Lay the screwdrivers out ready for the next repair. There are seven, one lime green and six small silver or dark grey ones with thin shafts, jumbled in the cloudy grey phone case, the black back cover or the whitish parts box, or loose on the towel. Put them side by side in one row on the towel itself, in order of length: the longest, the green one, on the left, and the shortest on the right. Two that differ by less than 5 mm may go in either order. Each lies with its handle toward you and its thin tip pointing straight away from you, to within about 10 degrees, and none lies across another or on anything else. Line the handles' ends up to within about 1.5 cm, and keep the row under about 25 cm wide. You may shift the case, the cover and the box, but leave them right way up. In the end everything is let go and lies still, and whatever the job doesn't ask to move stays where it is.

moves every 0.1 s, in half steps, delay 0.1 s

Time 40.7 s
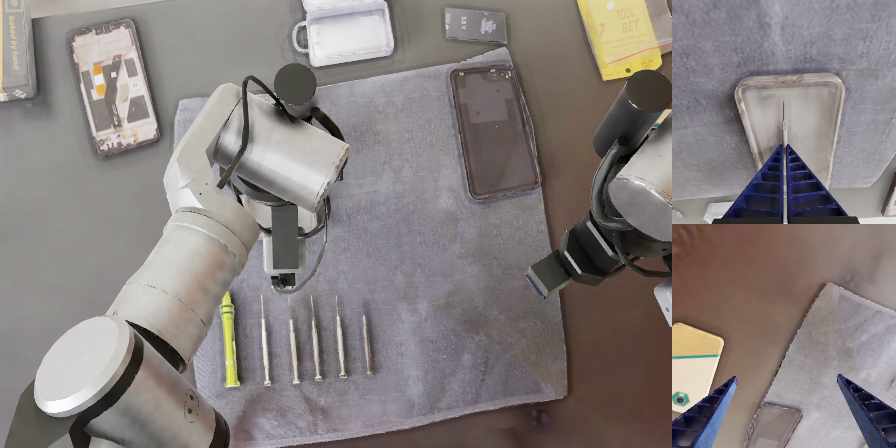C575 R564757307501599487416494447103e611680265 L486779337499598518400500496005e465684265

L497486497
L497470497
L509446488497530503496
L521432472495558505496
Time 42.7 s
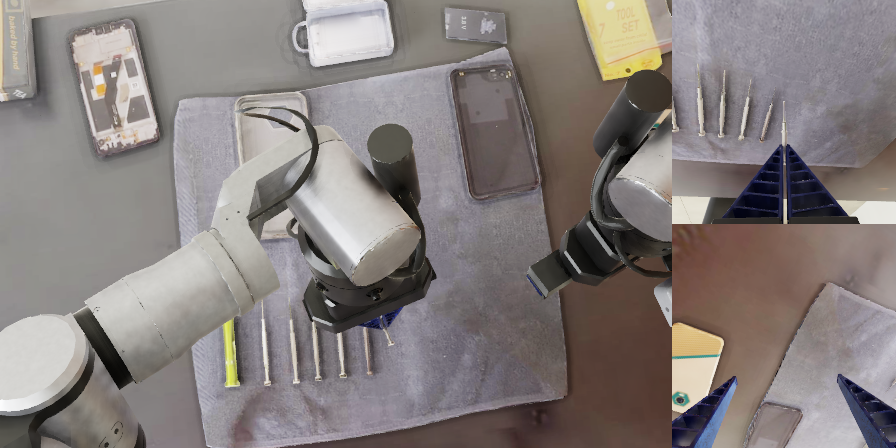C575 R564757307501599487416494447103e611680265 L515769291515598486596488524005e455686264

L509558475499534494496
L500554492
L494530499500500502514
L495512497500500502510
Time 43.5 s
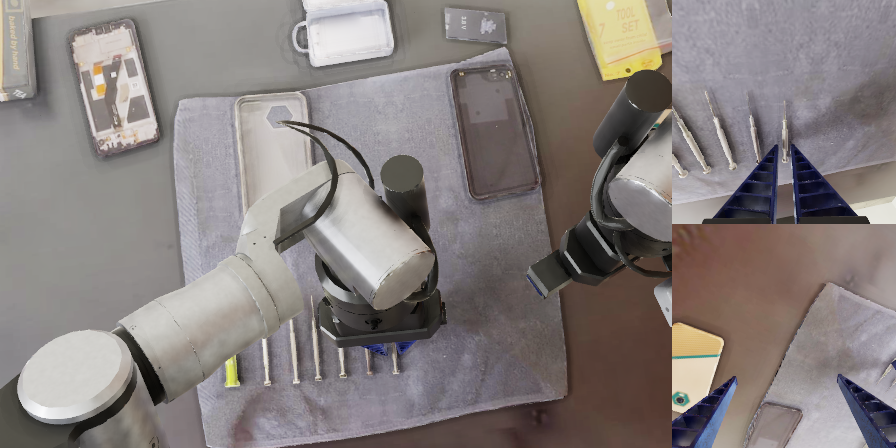C575 R564757307501599487416494447103e611680265 L516779288516597484599486509014e457688263

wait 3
L500456500
L498414500
L467404509502502498506
L430418509502502498506
L395452512500500498527
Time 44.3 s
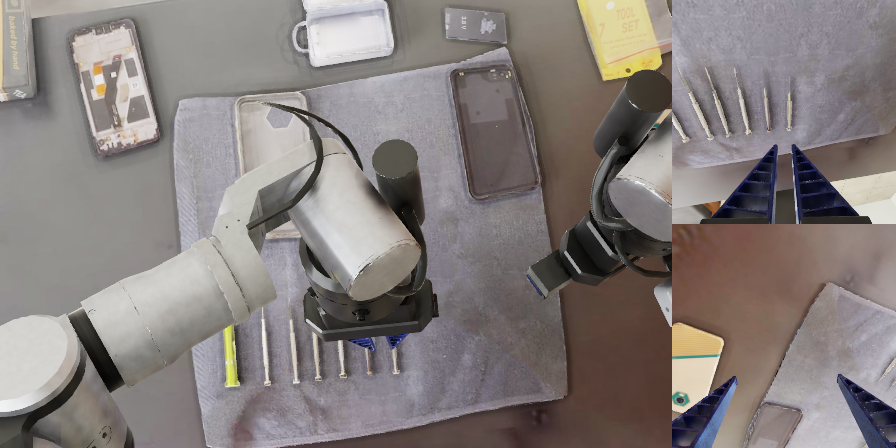C575 R564757307501599487416494447103e611680265 L507763289514598484599487510019e447684264

L383478511500500498524
L371490509500498500536
L377488510500500498525
L375488512500500500536
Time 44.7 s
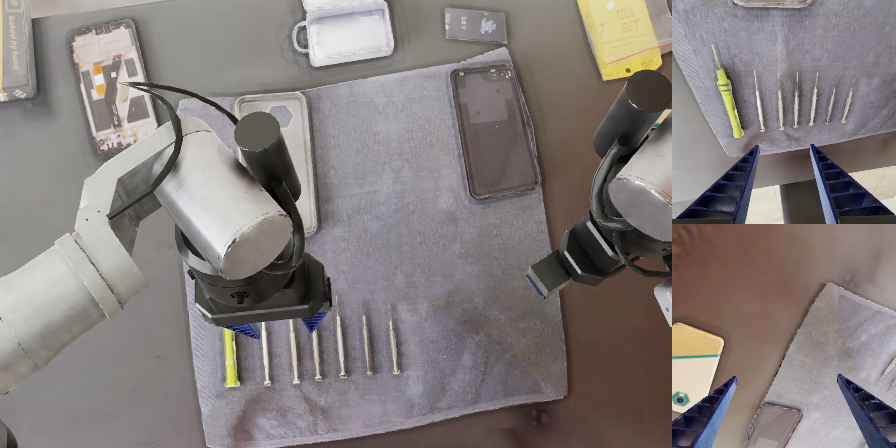C575 R564757307501599487416494447103e611680265 L481760291515597484599486509064e428680259

L375488512500498500525e434490463
L379490512500498500527e443490463
L381490511500498500516
L397490510500498500508
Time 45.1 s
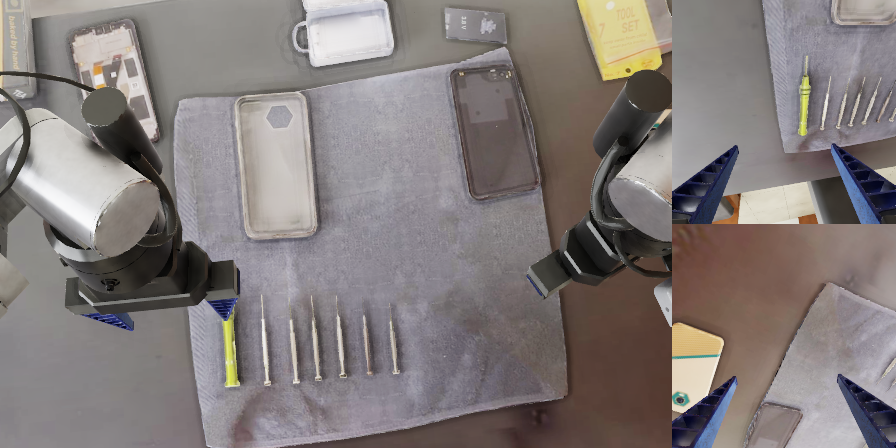C575 R564757307501599487416494447103e611680265 L455758293515597483599486508102e416677253

L416492508
L458496505
L487496503
L503496503
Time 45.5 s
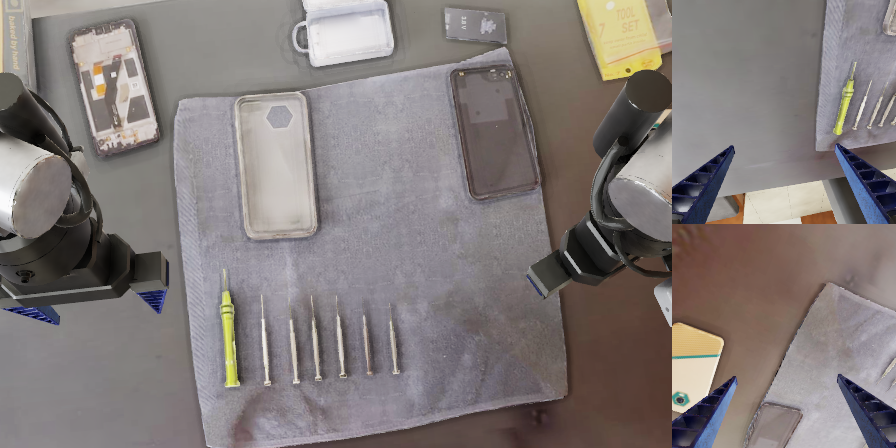C575 R564757307501599487416494447103e611680265 L444758294515597483599487509103e411675250

L503496503
L502498502
L502496502
L503496503
L503496503
L502496502
L502496502
L502496502
L502496502
L502496502
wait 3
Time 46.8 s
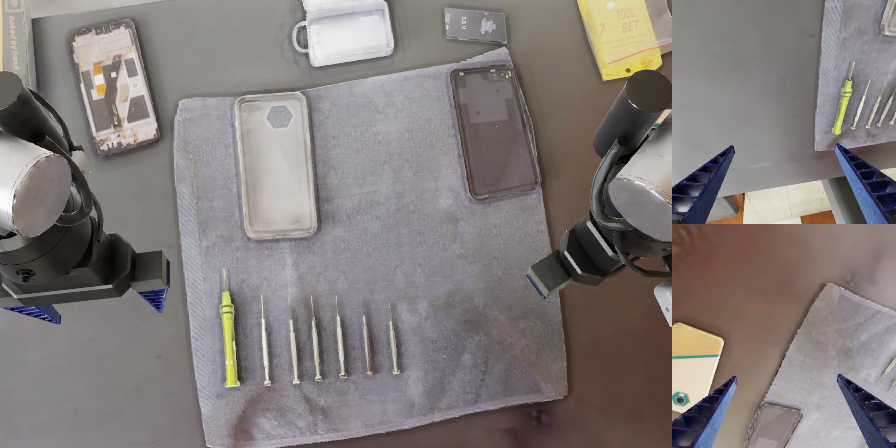C575 R564757307501599487416494447103e611680265 L445757294515597483599486509103e411675250

hold
hold
hold
hold
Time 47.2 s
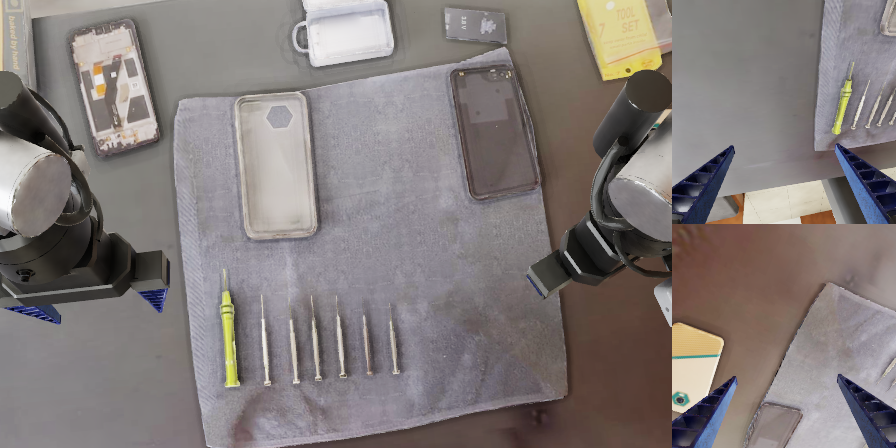C575 R564757307501599487416494447103e611680265 L445757294515597483599486509103e411675250

hold
hold
hold
hold
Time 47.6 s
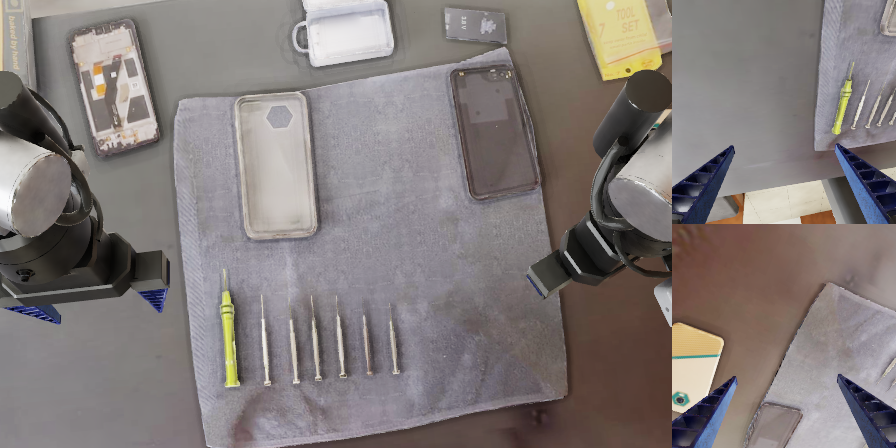C575 R564757307501599487416494447103e611680265 L445757294515597483599486509103e411675250

hold
hold
hold
hold
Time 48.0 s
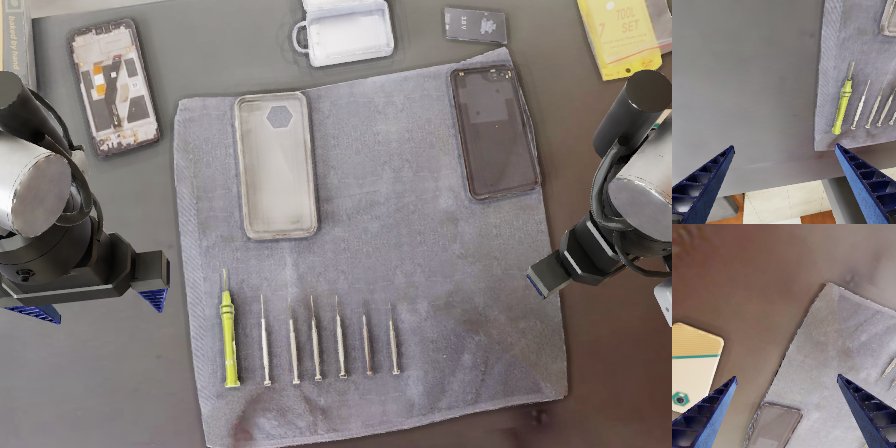C575 R564757307501599487416494447103e611680265 L445757294515597483599486509103e411675250

done
